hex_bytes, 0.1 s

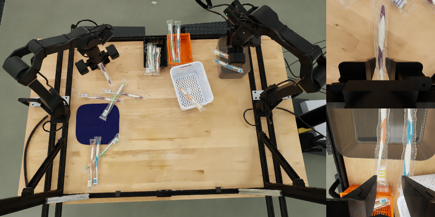R 270 852 491, -12 98 14, 0 14 -99, 26. L -286 980 468, 0 100 0, -86 0 -50, 17. Camera 1027, 0 96 26, 100 0 0

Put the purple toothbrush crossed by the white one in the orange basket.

800800800800800800ACE8058107D3800800800FFF
